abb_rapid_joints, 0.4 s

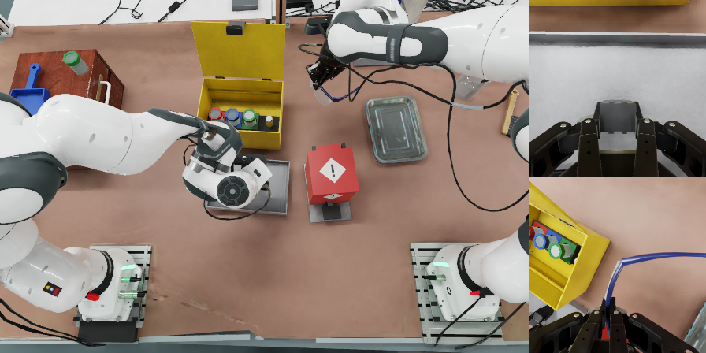R joints 20 24 14 -100 12 126 4, 534 -124 206, -10 25 -96, 34 -90 -27, 8. L joints -26 22 -32 -138 69 151 -114, 276 99 47, 36 -1 -93, -9 -100 -2, 35. Camera -39 5 1038, 32 4 -95, -1 -100 -5
T_ROB_R: MoveAbsJ [19.8,23.9,14.2,-100.3,11.8,126.2,4.4], vmax, fine, tool0;
T_ROB_R: g_MoveTo 7.5;
T_ROB_L: MoveAbsJ [-26.1,21.9,-31.6,-137.7,69.2,151.2,-114.1], vmax, fine, tool0;
T_ROB_L: g_MoveTo 35.3;

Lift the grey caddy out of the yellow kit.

T_ROB_R: g_MoveTo 0.1;
T_ROB_L: MoveAbsJ [-26.0,23.1,-31.5,-137.4,69.9,152.7,-114.5], vmax, fine, tool0;
T_ROB_L: g_MoveTo 0.1;
